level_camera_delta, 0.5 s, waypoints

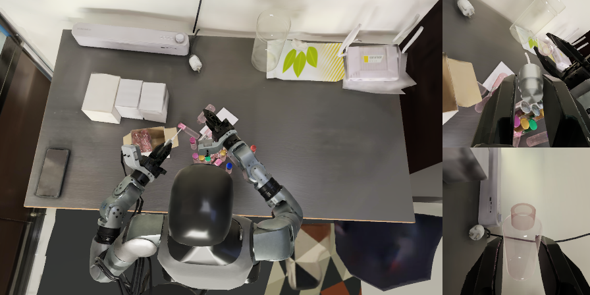R -33 891 379, -63 9 77, 3 -99 14, 24. L -142 879 278, 55 15 82, 67 -66 -32, 19. Camera 1052, 1 95 30, 100 -1 0

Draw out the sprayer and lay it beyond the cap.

R451496455473457502476 L354521466524488553481
